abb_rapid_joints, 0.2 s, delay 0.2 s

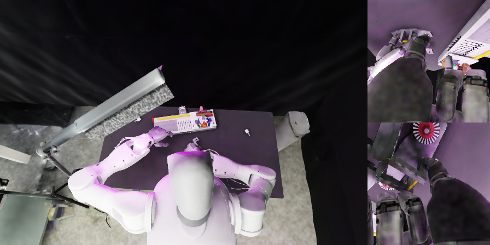R joints 49 -35 9 110 -135 41 -32, 339 -19 25, 15 -22 -96, -86 -51 -1, 39, tips -47 -72 199, -46 -123 200, -26 -79 97, -5 -80 91, 14 -85 82. L joints 65 -67 6 110 -111 0 -2, 406 138 123, 4 -32 -95, 91 -37 17, 46, tips -47 75 195, -46 132 195, -22 83 95, -3 85 90, 15 90 78. Camera 7 29 1301, 40 1 -91, 1 -100 -1
T_ROB_R: MoveAbsJ [48.8,-34.5,8.7,109.8,-135.0,40.6,-32.0], vmax, fine, tool0;
T_ROB_R: g_MoveTo 39.4;
T_ROB_R: Set_thumb [-46.9,-71.6,199.1];
T_ROB_R: Set_index [-45.9,-122.8,200.3];
T_ROB_R: Set_middle [-25.5,-78.7,97.0];
T_ROB_R: Set_ring [-4.5,-80.4,90.8];
T_ROB_R: Set_little [14.0,-84.7,81.8];
T_ROB_L: MoveAbsJ [64.9,-67.4,6.0,110.4,-110.9,0.2,-1.9], vmax, fine, tool0;
T_ROB_L: g_MoveTo 46.3;
T_ROB_L: Set_thumb [-46.6,74.7,194.8];
T_ROB_L: Set_index [-46.1,132.0,195.3];
T_ROB_L: Set_middle [-22.2,83.2,95.4];
T_ROB_L: Set_ring [-3.1,85.0,89.7];
T_ROB_L: Set_little [15.4,89.9,78.1];

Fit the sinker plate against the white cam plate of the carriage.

T_ROB_R: MoveAbsJ [56.1,-34.8,5.4,110.8,-131.6,36.8,-25.4], vmax, fine, tool0;
T_ROB_R: g_MoveTo 0.0;
T_ROB_L: g_MoveTo 48.4;
T_ROB_L: Set_thumb [-46.5,75.1,194.7];
T_ROB_L: Set_index [-45.8,131.4,195.3];
T_ROB_L: Set_middle [-22.2,83.3,95.3];
